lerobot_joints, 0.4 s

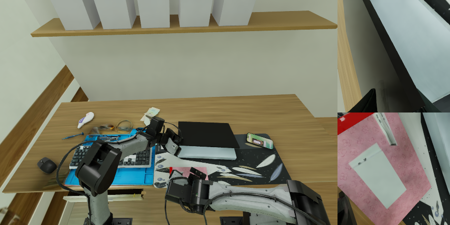R joints 75 84 55 -53 33 11, 158 -67 96, 56 -3 -83, 73 -46 51, 98. L joints -30 112 69 -1 37 97, 374 -32 88, 20 -80 -56, -50 41 -76, 33. Camera -51 12 806, 66 1 -75, -1 -100 -2
{"right_j1.pos": 75.4, "right_j2.pos": 83.8, "right_j3.pos": 54.7, "right_j4.pos": -52.8, "right_j5.pos": 33.3, "right_j6.pos": 10.7, "right_grip.pos": 100, "left_j1.pos": -29.6, "left_j2.pos": 112.3, "left_j3.pos": 69.1, "left_j4.pos": -1.0, "left_j5.pos": 36.5, "left_j6.pos": 97.2, "left_grip.pos": 34}

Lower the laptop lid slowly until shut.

{"right_j1.pos": 89.0, "right_j2.pos": 87.1, "right_j3.pos": 49.2, "right_j4.pos": -53.6, "right_j5.pos": 49.2, "right_j6.pos": 9.8, "right_grip.pos": 100, "left_j1.pos": -33.5, "left_j2.pos": 111.3, "left_j3.pos": 59.7, "left_j4.pos": 10.7, "left_j5.pos": 24.5, "left_j6.pos": 100.2, "left_grip.pos": 33}
